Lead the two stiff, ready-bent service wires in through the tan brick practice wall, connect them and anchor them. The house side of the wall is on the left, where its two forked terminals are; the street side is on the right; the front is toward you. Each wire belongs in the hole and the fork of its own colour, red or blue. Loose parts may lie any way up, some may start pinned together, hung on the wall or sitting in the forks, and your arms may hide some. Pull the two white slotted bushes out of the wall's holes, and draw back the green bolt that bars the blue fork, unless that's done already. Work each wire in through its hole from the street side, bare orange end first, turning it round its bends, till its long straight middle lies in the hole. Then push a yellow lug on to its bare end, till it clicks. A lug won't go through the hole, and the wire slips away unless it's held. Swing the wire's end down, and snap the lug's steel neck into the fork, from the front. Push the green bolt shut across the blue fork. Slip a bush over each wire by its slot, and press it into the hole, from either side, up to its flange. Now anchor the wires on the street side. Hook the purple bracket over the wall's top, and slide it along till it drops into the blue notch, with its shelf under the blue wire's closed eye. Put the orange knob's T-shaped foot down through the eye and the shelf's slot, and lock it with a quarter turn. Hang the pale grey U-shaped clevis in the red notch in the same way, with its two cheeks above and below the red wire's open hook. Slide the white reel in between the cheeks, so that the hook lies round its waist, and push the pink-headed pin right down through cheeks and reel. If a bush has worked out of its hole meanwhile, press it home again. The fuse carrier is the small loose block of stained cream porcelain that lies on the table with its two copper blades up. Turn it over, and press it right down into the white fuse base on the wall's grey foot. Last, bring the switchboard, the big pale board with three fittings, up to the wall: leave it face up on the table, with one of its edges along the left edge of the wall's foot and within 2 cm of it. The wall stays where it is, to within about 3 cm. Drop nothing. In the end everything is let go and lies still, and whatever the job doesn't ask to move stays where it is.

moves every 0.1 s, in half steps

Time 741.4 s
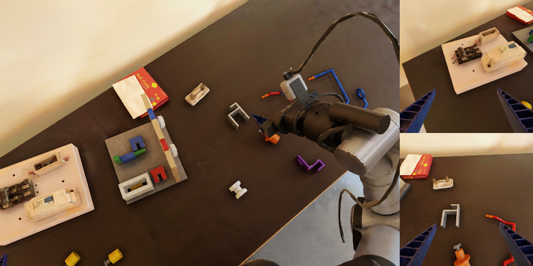C570 R543675335449561560577502563104e605674258 L382672240495557582600501505103e418637128

R482488484506482500500 L527492515504506495460
R464478469513466498500 L555482531506510489460
R447464456521450499500 L588472547510516482461
R434456443526436498500e513484504 L609464559513520479480
R433454440526432498500e509478518 L617466561514522477493
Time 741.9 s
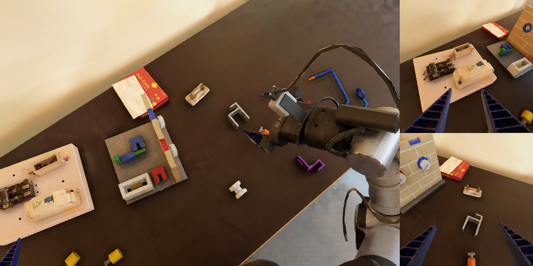C570 R529667323427554542542487590104e606672259 L401665251513550586599487492051e415638131

R433456440527432496500 L621468560514522475500
R431454442526434498500 L623474555513520473500
R432456442524436497500 L626478551513522473500
R448468458518452497500 L626484547513520473500
R463476471511466497500 L622488544513518473500
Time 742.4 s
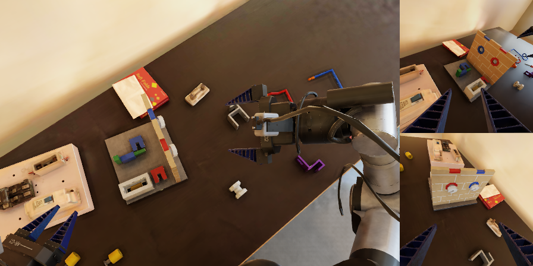C570 R513657309414550508490467594104e603666268 L433659265539531587589465472050e409639139

R482490484505482497500e501478515 L597492531509516480500
R495496496e512486502 L569494520507512485500
L534496511504506493500
L512500502
hold
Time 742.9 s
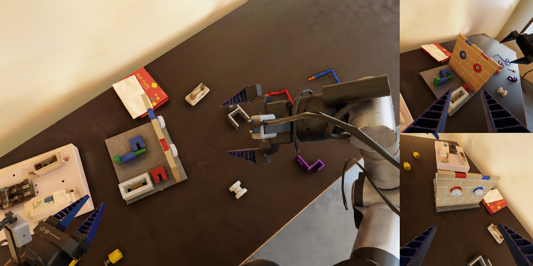C570 R512656308414551505485466593104e603663271 L445658269548524585584458465050e405640144

hold
hold
R492506499472514503460
R484510499444526505460
R478512497427532504463
R473512498420536501482
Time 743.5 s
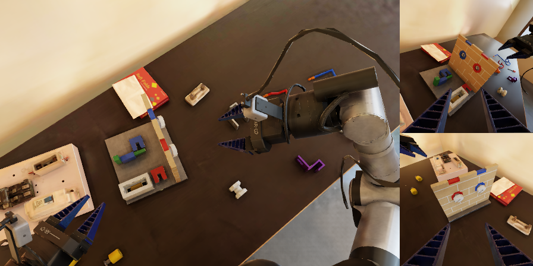C570 R508658307413550500506510599057e601662272 L445658269548524585584459465050e405640144

R475514498418536499493
R477514499416536498500
R477514499418538494500
R475514498418538492500
R476514496419536491500
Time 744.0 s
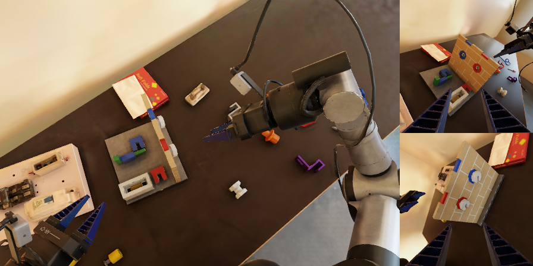C570 R502662306414551492538574555053e597660276 L445658269548524585584459465050e405640144

R476514496418536488500
R476512496418536486500
R476512496419536484500
R476514496420536480500
R474514496421534479500
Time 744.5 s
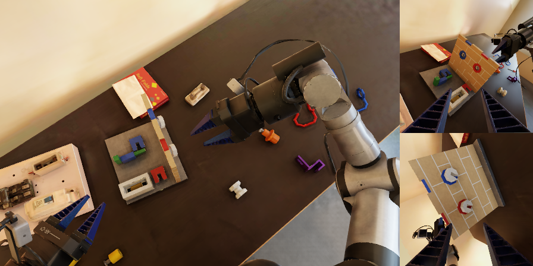C570 R496666305418553481557578473053e593658280 L445658269548524585584459465050e405640144

R474512496421536477500
R476512496422536475500
R478512497422534475500
R477514499423536473500
R482512498437530473500
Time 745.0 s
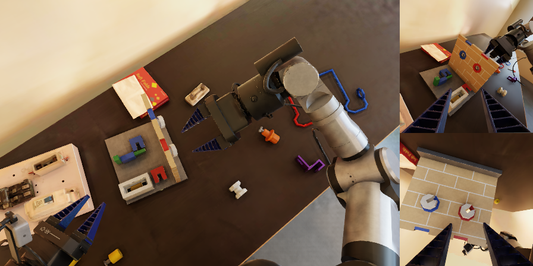C570 R491670305422554468549520415053e588656283 L445658269548524585584459465050e405640144

R484508497450524480500e477502507
R490504499472512489500e482506503
R496500501494502498500
hold
hold
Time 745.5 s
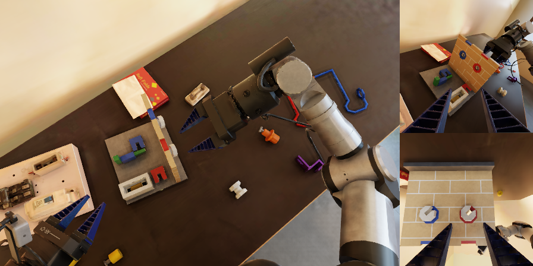C570 R489671304424554465542502409053e585656284 L445658269548524585584459465050e405640144

hold
R486508491504498495500
R475516488506496487500
R472518483506496489500
R473518485504498495500
R475520486
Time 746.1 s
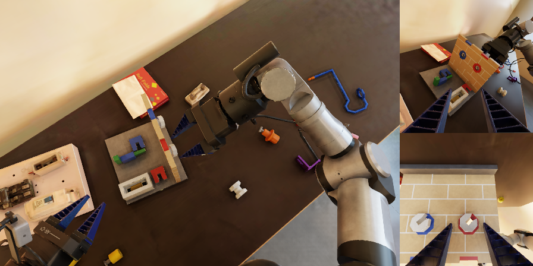C570 R484675302428560466544502410053e582656285 L445658269548524585584459465050e405640144

R477518486
R488510492
R497504497
hold
hold
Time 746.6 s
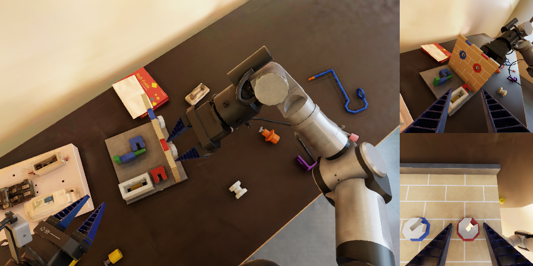C570 R481677300428560466544502410053e580657285 L445658269548524585584459465050e405640144

R500500500498500499460
R500500500498500499460
R499500497500498500462
R498500499500500500471
R498500499500500500471
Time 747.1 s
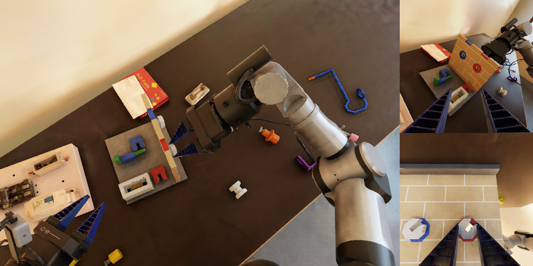C570 R481677300428560466544502410030e580657285 L445658269548524585584459465050e405638145

R498500499500500500471
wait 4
R507498504 L499510510492492504487
R517498507 L499520523482486509487
R523496512 L506524521480488510493
R525496512 L506524521480488510500
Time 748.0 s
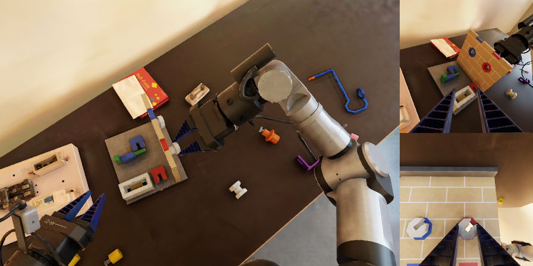C570 R484676302428561466544502410030e581656285 L445661273538536585589460477038e402620151

R522498511 L506524519482488509500
R518498508 L506522521482488509500e491456554
R517498507 L505522525480486510500e490458562
R517498507 L503520528480484510500e494454570
R517498507 L503520530482484511500e499448575
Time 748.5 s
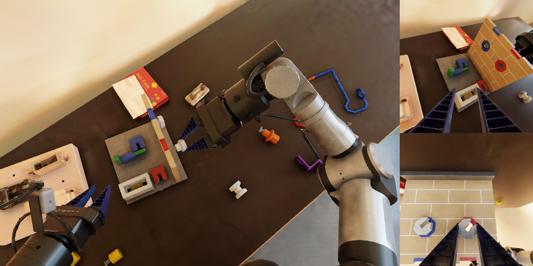C570 R488676303428561466544502410030e583656285 L445667278525552582593464494038e401606166

R515496507 L502520526482486511500
R511498506 L499532535469478517500
R506498502 L498544552459468522500
R504498501 L503542562458468526500e604396679
R504498501 L499542563456466526500e632420669
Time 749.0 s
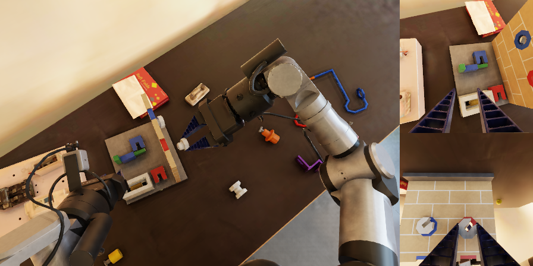C570 R489676304428561466544502410030e583655285 L446679289495580560595485527038e414588201

R504498501 L490532556465470522500
R504498501 L495524549474476517500
R504498501 L493514527486486510500
L498500514
L496498501
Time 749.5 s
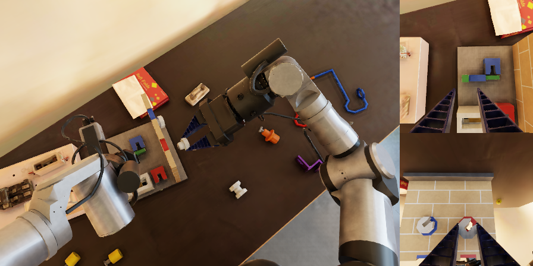C570 R489676304428560466544502410030e584655285 L446683296479587545591500541038e431585220

hold
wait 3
L493514508
L489530515
L489538513
L491534514e487532521
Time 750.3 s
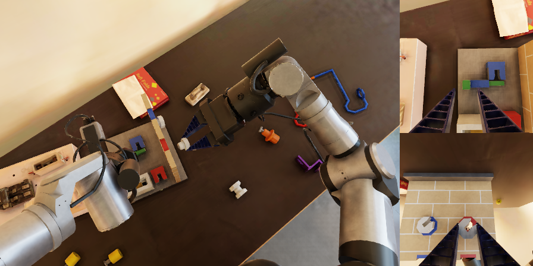C570 R489676304428560466544502410030e584655285 L444689299479586546591501541038e431587223

L493530515e483534520
L496528513
L497516510
L501506503
hold
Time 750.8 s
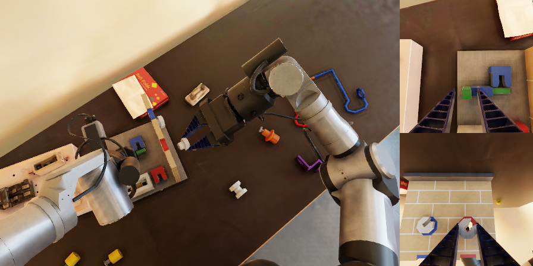C570 R489676304428560466544502410030e584655285 L443693301479587545591501541038e429592226

hold
hold
L502502501498500499462
L502502501498500499462
L499500502500500500478
L500498500500500500487
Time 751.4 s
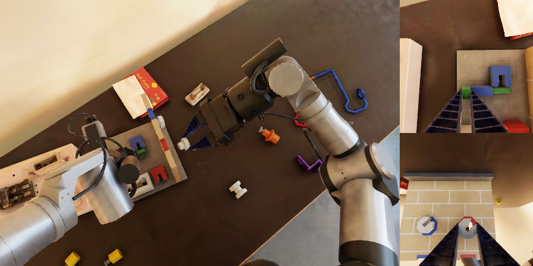C570 R489676304428560466544502410030e584655285 L443693301479587545591501542014e429592226

L500498500500500500487
L500498500500500500487
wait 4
L490500497
L481500494
L475500492
L475500492
L475500492e470512484
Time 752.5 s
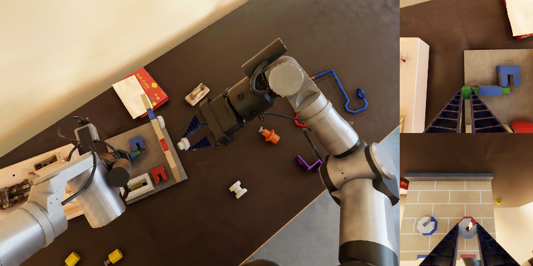C570 R489676304428560466544502410030e584655285 L439693299479587544591500541014e426592223

L476500490e468514483
L485500495
L494500500
hold
hold
L497500501502500501524
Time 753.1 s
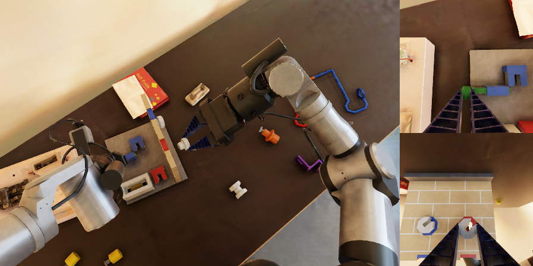C570 R489676304428560466544502410030e584655285 L436693298479587545591500541016e422594221

L497500501502500501524
L500502500500500500518
L501502498
hold
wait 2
R506496477513488504490 L507478485
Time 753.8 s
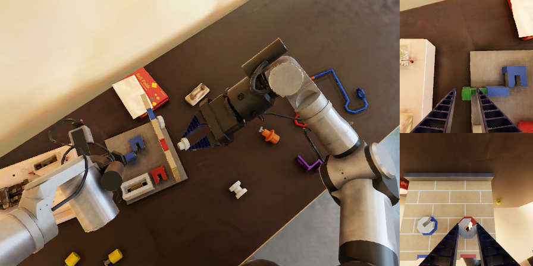C570 R489676303428561466546504411030e585656284 L436692297479587545591501542036e421593219

R514494452527476509490 L511452472
R520488420542462514490 L516434470506498487500
R524486399554452515490 L517432466512498477500
R529482385561446518490 L517428461520496458500
R530482381565442521490 L520424458525494443500
